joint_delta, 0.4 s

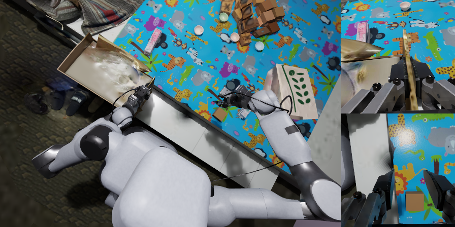R joints 62 46 -106 102 64 -31 -43, 459 -127 384, 6 30 -95, 99 -10 3, 41. L joints 112 -62 -28 -137 -25 22 -22, 344 246 285, 84 2 -54, 0 -100 -3, 5. Camera 125 89 1253, 14 -5 -99, 54 -84 11

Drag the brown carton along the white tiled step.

R525584483499428567454499 L443454625492567527451495
